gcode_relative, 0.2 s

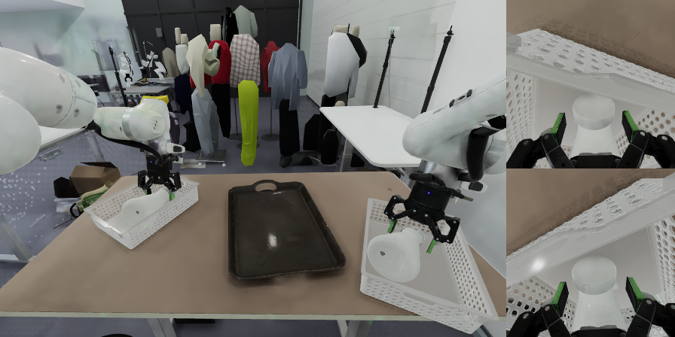R 422 -416 30, -19 21 -96, -75 -66 0, 82. L 628 326 25, -29 4 -96, -14 -99 0, 81. Camera -7 -37 487, 88 4 -47, 2 -100 -4

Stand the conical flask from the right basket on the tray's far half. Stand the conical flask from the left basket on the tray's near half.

T1 G91 G1 X-0.5 Y0.2 Z-2.2
T2 G91 G1 X-0.2 Y0.5 Z-2.4
